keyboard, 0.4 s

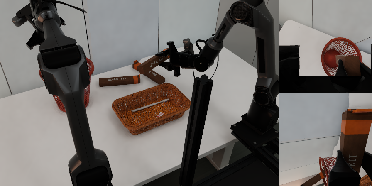R 84 648 1014, -73 35 59, 25 94 -25, 35. L -323 496 883, -26 79 55, 65 -28 71, 24. Camera 829, 0 63 77, 100 0 0

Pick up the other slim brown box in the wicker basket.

R> x4 L> a2 f50 w8 k2 j1 x3
